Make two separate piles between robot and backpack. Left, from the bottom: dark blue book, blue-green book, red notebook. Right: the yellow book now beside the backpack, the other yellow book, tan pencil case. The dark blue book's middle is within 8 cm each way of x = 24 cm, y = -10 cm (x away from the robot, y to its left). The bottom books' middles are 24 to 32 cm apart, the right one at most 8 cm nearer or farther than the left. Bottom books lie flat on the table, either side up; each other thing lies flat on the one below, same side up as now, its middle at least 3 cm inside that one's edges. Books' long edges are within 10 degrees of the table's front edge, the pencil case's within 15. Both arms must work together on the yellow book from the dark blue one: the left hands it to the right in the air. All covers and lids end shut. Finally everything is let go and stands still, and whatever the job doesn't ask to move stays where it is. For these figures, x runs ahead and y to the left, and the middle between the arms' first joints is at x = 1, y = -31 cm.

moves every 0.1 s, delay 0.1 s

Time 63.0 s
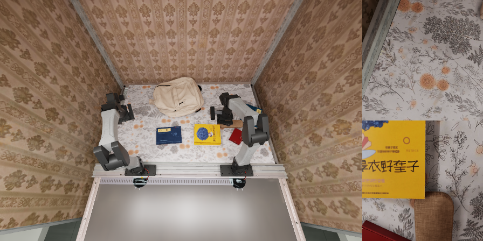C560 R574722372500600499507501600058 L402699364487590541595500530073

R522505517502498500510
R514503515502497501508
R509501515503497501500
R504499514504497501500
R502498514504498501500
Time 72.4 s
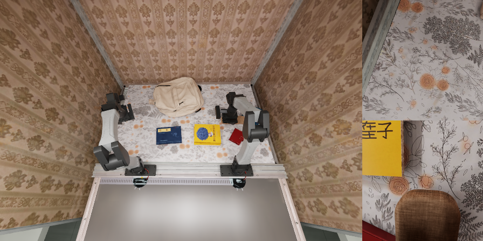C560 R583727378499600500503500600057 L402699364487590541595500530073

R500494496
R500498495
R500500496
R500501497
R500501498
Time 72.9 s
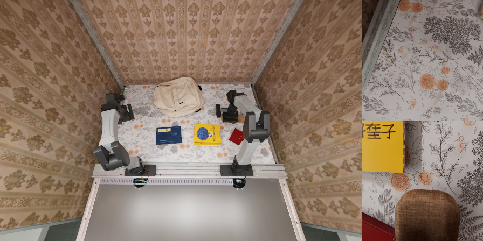C560 R583724378499600500503500600057 L402699364487590541595500530073

R500502498
R500502498
R500502499
R500502499
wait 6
R498501499
R497501499
R490501497500501500500
R482500495
R469499488500502502500
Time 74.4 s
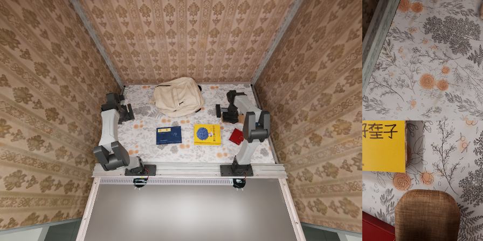C560 R583724378499600499503501600057 L402699364487590541595500530073

R457499483
R451498475500502503500
R449498470500503504500
R449499468500505504500
R449500468500506505500
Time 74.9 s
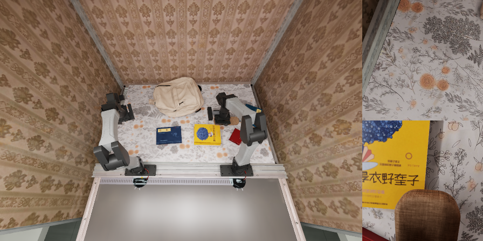C560 R567723372498600499500501600057 L402699364487590541595500530073

R448502468500506505500
R449503468500506505500
R449504470500506505500
R450505471501506506500
R455507476502505506500
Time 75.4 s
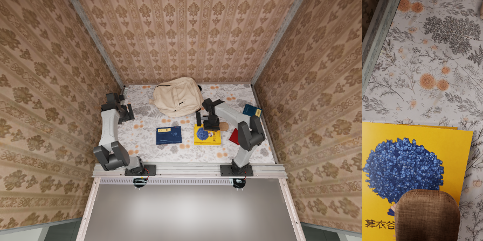C560 R547722361496600497499503600057 L402699364487590541595500530073

R461508480502505505500
R472510488502505505500
R481512493502505504500
R489517496501504503500
R492520496500503502500
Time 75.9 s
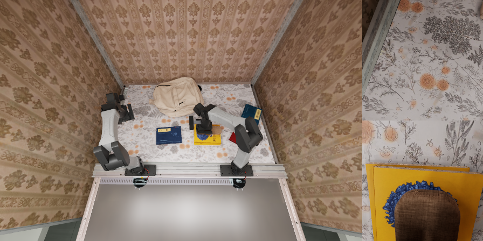C560 R536724356493600499501501600057 L402699364487590541595500530073

R494520495
R494519495
R495517494
R495514494
R494512495498501501518
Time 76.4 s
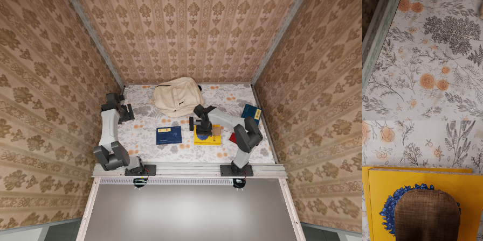C560 R536727356492600500502500600057 L402699364487590541595500530073

R494511495498501501518
R494511495498501501512
R494511495
R495511495
R497509495
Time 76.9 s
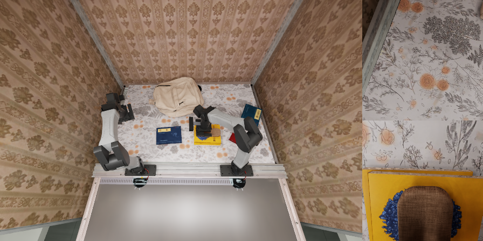C560 R535728356491600500502500600074 L402699364487590541595500530073

R499505497
hold
hold
hold
hold
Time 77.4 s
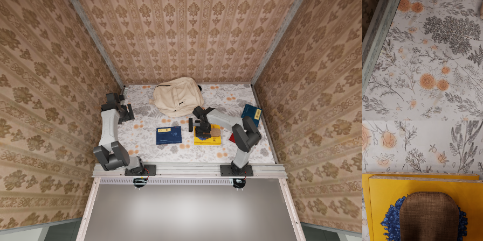C560 R535730355491600499503502600074 L402699364487590541595500530073

hold
R503497498499500498500
R505493496
R506482496498500497500
R507471496497500497500
R515459504498502497500
R522451512500504499500
R543456526501508499500
R562462536502511499500
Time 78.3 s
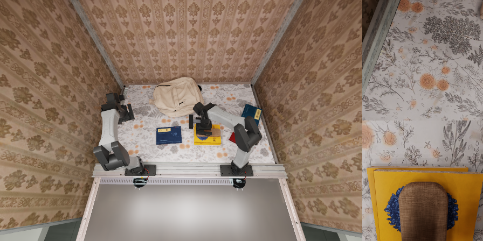C560 R537722357492600497506504600074 L402699364487590541595500530073

R575473543502512499500
R578481545502511498500
R578491545501509497500
R577501545499508497500
R577508544499508496500
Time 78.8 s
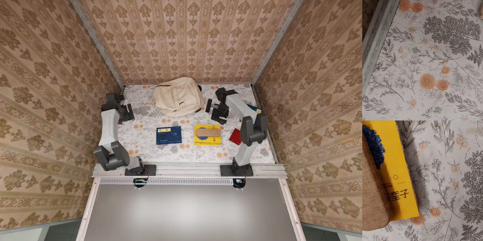C560 R566716375491600502531500595074 L402699364487590541595500530073

R577510543499509497500
R572513541500508497500
R567516539500507497500
R550517527500504497500
R536516519499502497500
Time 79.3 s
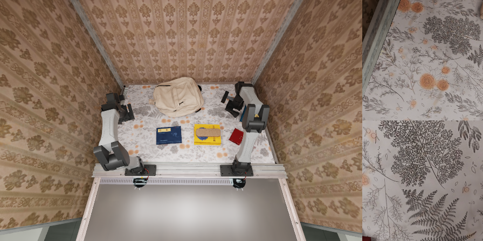C560 R594725393492600503547501588074 L402699364487590541595500530073

R521508509
R514501508501498497500
R511495506502498497500
R510493506502498497500
R509493506502498497500
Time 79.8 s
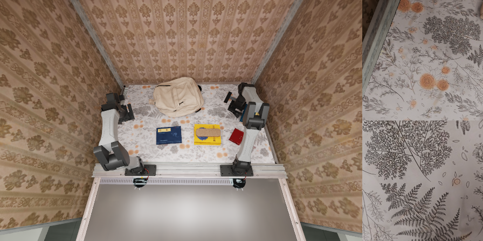C560 R599730394492600500549504587074 L402699364487590541595500530073

R509493506502498497500
R509493506502498497500
R509494505502498497500
R507497502
R505499500
R503499499
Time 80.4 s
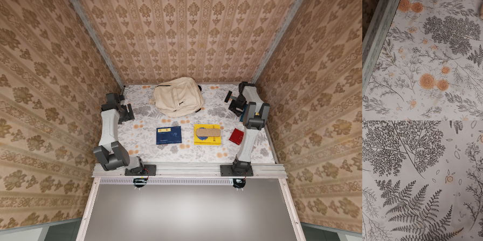C560 R601729396494600502548501588074 L402699364487590541595500530073

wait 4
R500503502
R500505503501501500500
R500511504
R500518504
R500521501
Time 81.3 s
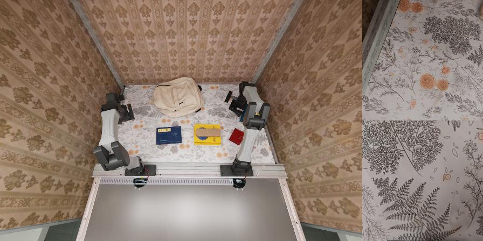C560 R602729397495600504547499588074 L402699364487590541595500530073

R499524497
R500521494
R500518494498500501500
R504514494
R507512493
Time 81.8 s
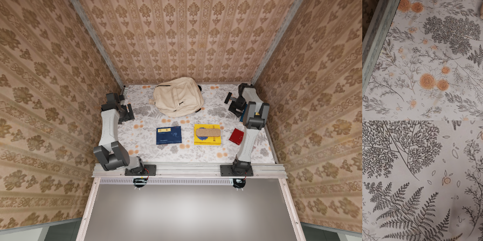C560 R602733397495600504547498588074 L402699364487590541595500530073

R510511489498496501500
R511510485499493500500
R514508478499487500500
R518501474500482500500
R500500500500500500500
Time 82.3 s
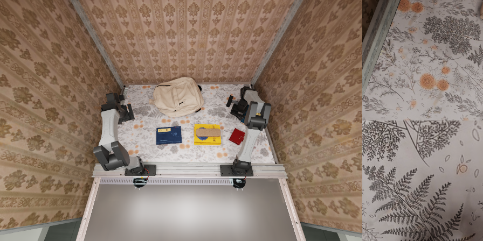C560 R606737394495600502542501591074 L402699364487590541595500530073

R500500500500500500500
R497501507500503500500
R496502500
R495503498
R495503498
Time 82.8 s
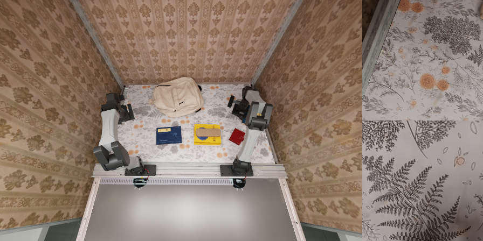C560 R608736394495600503541499591074 L402699364487590541595500530073

R495503498
R495503498
R495503498
R496502499
R495499498
R495496497498500500500
R494490498
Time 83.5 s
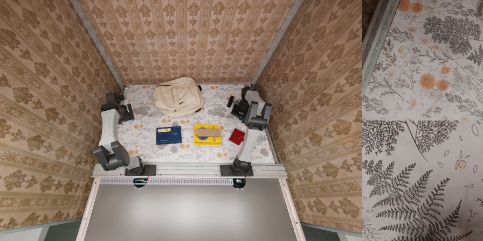C560 R607737394495600502542500591074 L402699364487590541595500530073

R493486498
R494484498
R495484495
R497478494
R498472494
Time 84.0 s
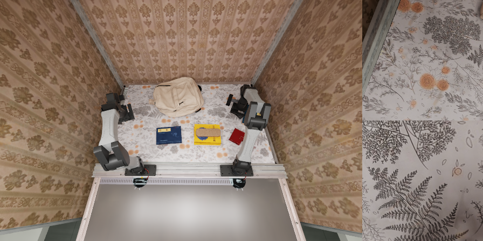C560 R605734394495600502542501591074 L402699364487590541595500530073

R500471497
R500472499501500500500
R500479498
R499486496
R499489495
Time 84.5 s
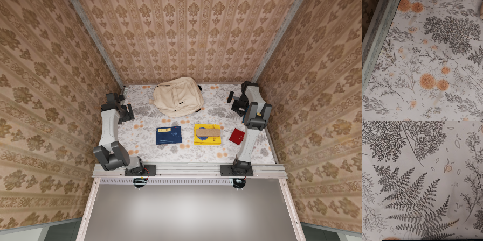C560 R605727396495600502542500591074 L402699364487590541595500530073

R500490496
R500490497
R500490497
R500490498
R500490499
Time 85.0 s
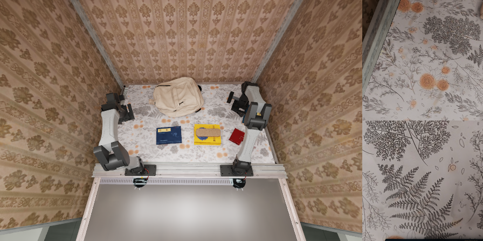C560 R604727394494600500542502591074 L402699364487590541595500530073

R500490500
R500491501
R500494501
R500498501
hold
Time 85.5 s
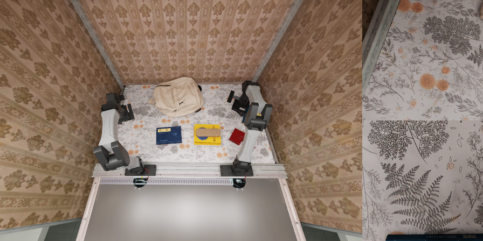C560 R604724394495600502542500591074 L402699364487590541595500530073

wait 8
R502505502501499500500
R504509504502499499500
R503517503
R501524501
R500528499
R500526500501499500500
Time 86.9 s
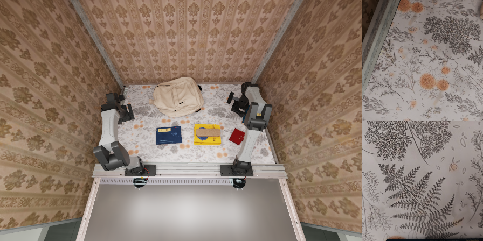C560 R604728393495600501542501591074 L402699364487590541595500530073

R501520502
R502517503
R504514501
R506511500501499500500
R509507500
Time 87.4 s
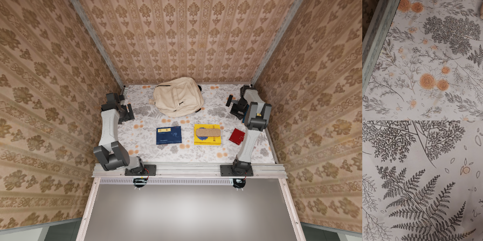C560 R604734392495600501542501591074 L402699364487590541595500530073

R511506498501498500500
R514506495501495499500
R516506491501493499500
R519504486501488499500
R522500485503485499500
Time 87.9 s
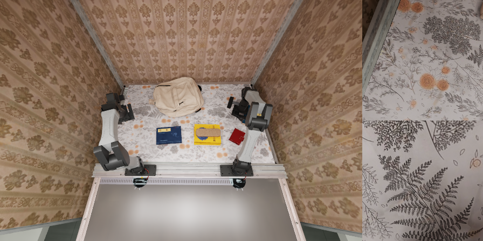C560 R607736390494600499538503593074 L402699364487590541595500530073

R525498484504482499500
R528499483503481499500
R529500484502481499500
R529501484502480499500
R527502485502482499500
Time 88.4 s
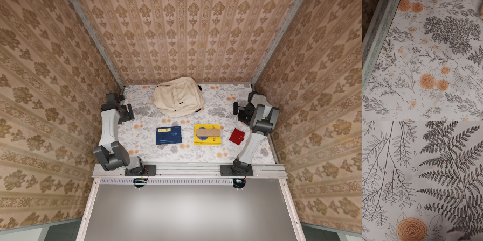C560 R615735382493600499519503598074 L402699364487590541595500530073

R525502486502483498500
R520501490502487498500
R515501493502491498500
R509500495501494498500
R504499495501497499500
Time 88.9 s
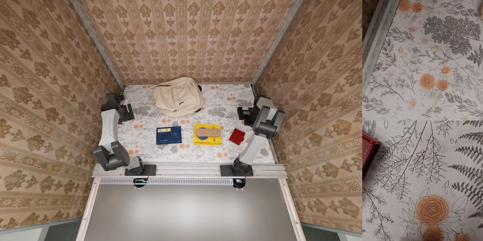C560 R621735377493600498504503600074 L402699364487590541595500530073

R499490495500499499500
R495482493
R498470496501504497500
R502461498504508495500
R511461503510521492500
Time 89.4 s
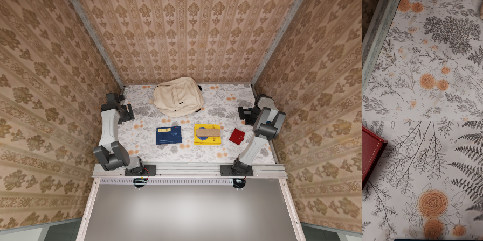C560 R621730377494600500503500600074 L402699364487590541595500530073

R520464505517532489500
R528474503522543488486
R534484503526549488486
R536495498527553490480
R540499497529554492490
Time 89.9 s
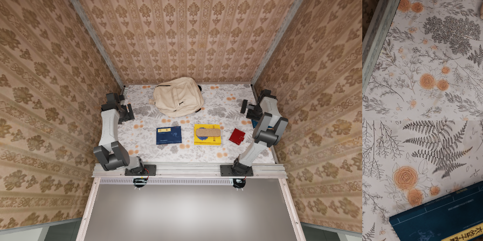C560 R626718377511598519539478589053 L402699364487590541595500530073

R541500497532554494474
R541499498535553494494
R541499499538551495475
R540500500539549496493
R535503499536543497478
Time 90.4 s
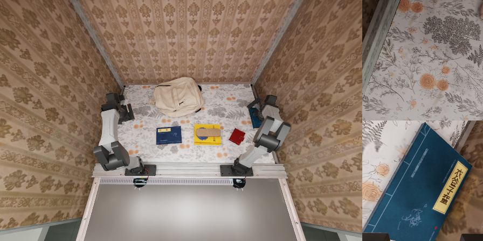C560 R639720372535587536579452539012 L402699364487590541595500530073

R531506498532537498500
R523507497523526499500
R517508497516518500500
R511505498510511500500
R506506497505507500500
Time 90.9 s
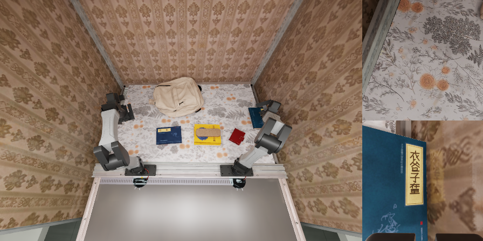C560 R647724370550576542584447495000 L402699364487590541595500530073

R503507496502505500500
R503508495501504501500
R503508495501503500500
R502508495
R502508495
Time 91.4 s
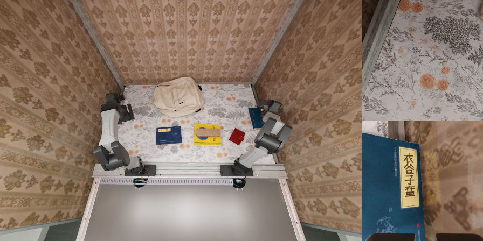C560 R647723370551574543584447492000 L402699364487590541595500530073

R502507495
R503504497
R502502499
hold
R499503499
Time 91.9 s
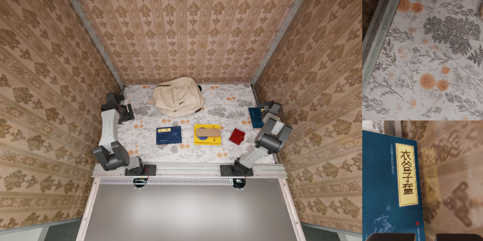C560 R648724369553573543584446489000 L402699364487590541595500530073

R499503499
R499502499
R499502500
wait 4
R501504502
R502506504501500500500
R502512506
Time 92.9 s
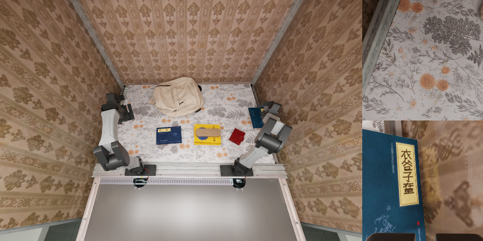C560 R648725369552574542584447489000 L402699364487590541595500530073

R502514507
R502518506
R501520504
R502518504
R503515505
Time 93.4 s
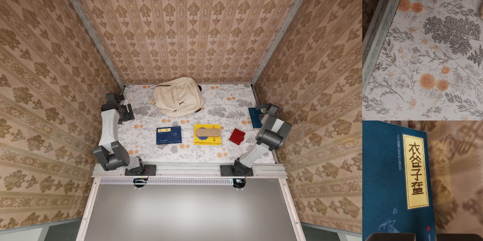C560 R649733370552574542584447489000 L402699364487590541595500530073

R503516503
R501520501
R501520499499499502500
R500518498
R500514498498498503500
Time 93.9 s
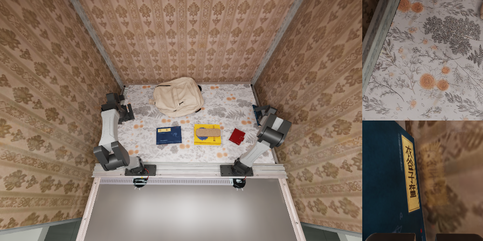C560 R651737370555572542582445487000 L402699364487590541595500530073

R499513498498498503500
R497512499498497503500
R496511499498497503500
R494510500498497504500
R494509499498497504500
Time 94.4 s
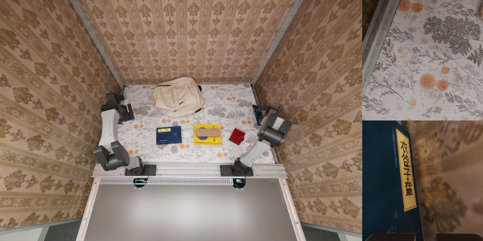C560 R652738369556572541582444486000 L402699364487590541595500530073

R493506498498497504500
R492504497497497504500
R489499494497497505500
R486493492496497505500
R483482492498496504500
R480471492500495503500
R479461494507491497500
R477458496513486492500
R467466492516479486514
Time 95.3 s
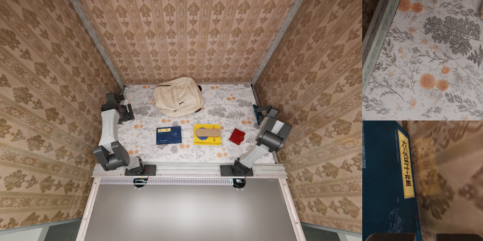C560 R648732365555571543582445487000 L402699364487590541595500530073

R461471493519473481508
R459473500521471476524
R462470509523471473511
R472466520523475473531
R480463524523479475513
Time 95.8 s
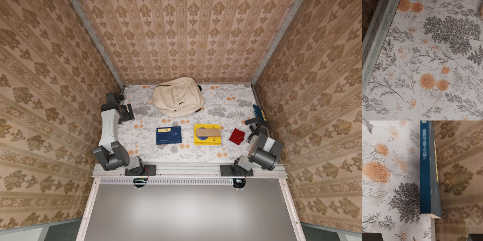C560 R631732355552555566574433498031 L402699364487590541595500530073

R489466526519484480522
R492478523513487485511
R495487518507491490508
R495492514504493494500
R496490512503494495500
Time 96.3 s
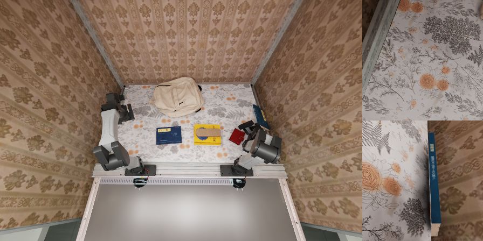C560 R628730358549539578564423498054 L402699364487590541595500530073

R496490510503494496500
R496491509502495496500
R496493508502495497500
R496494508501495497500
R496494507501495497500
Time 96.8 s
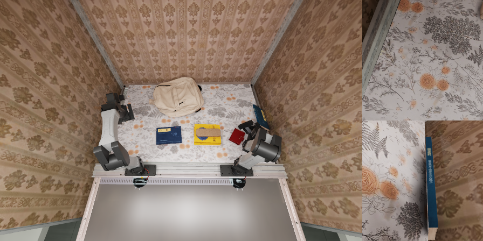C560 R628729359549536579562422497054 L402699364487590541595500530073

R496495507501496498500
R497496505501497498500
R498496503
R500497502
hold
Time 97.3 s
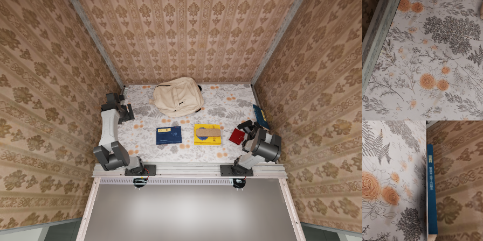C560 R627728361547535581561420499054 L402699364487590541595500530073

hold
R501499502
R502499504
R505500508
R507502512
R510502516
R511499518
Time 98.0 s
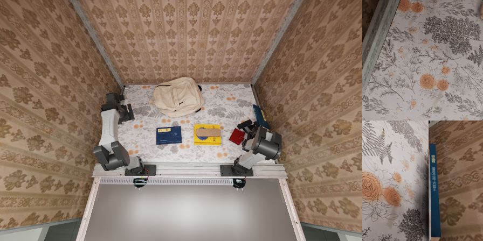C560 R627730363546536581561421501054 L402699364487590541595500530073

R512496519
R512495520
R511496518
R510497516
R507499511
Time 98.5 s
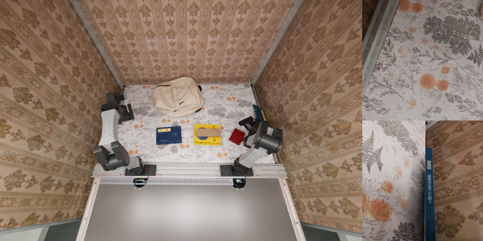C560 R631729369547535581560420500054 L402699364487590541595500530073

R506499508
R504501504
R503501503
R503502503
R503502503
R503502503
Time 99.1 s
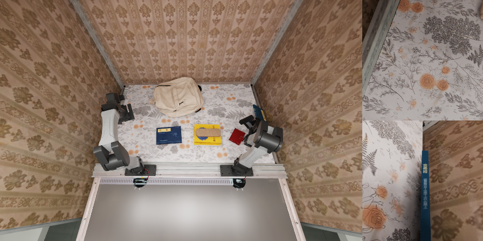C560 R632729371547534582560420499054 L402699364487590541595500530073

R502502501
R501503499499500501460
R500503499499500501460
R500503499499500501460
R500503499499500501481
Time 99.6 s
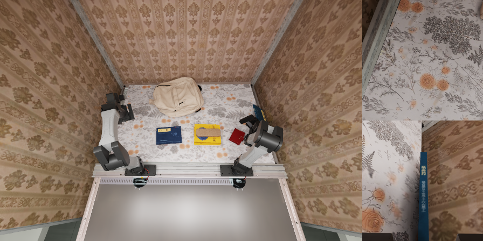C560 R632728372546533582560420499015 L402699364487590541595500530073

R501503498499501501490
R500503499499500501490
R500503499499500501490
R500502499
R500502499
R500502499
R500502499
R500502499
R500502499
R500502499
R500502499
R500502499
R500502499
R500502499
R500502499
hold
R500500499498500497490
R501497498497500494490
R500494498494499487490
R499490498491498481490
R499487497489496475490
R498484497488495470490
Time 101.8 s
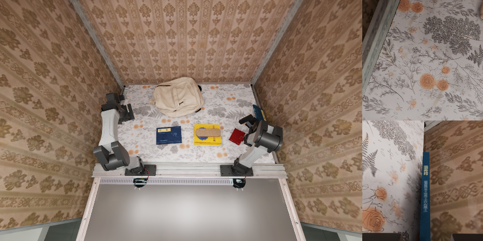C560 R632728372547534581556417502011 L402699364487590541595500530073

R496481497487494468490
R495479497488494466490
R493474497491495467490
R493469497495497468490
R490461497503500471490
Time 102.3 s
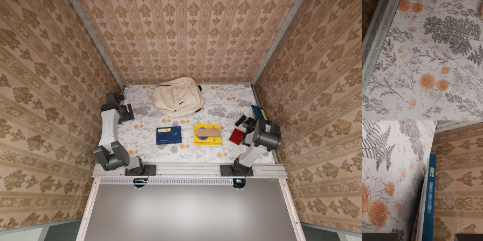C560 R630726373549534581533408518014 L402699364487590541595500530073

R488454498510502475490
R487453498514503479490
R485449500518503483490
R489452501519502486490
R493456500518502489490
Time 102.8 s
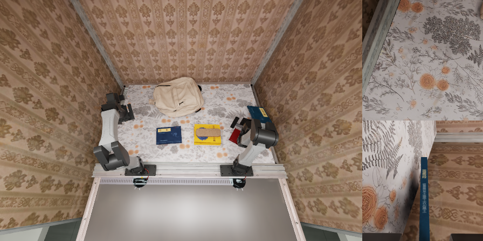C560 R623721374550527582515404522011 L402699364487590541595500530073

R498461498516503491490
R500465496515503492490
R500466496514503492490
R500467496514503493490
R499467496514503493490
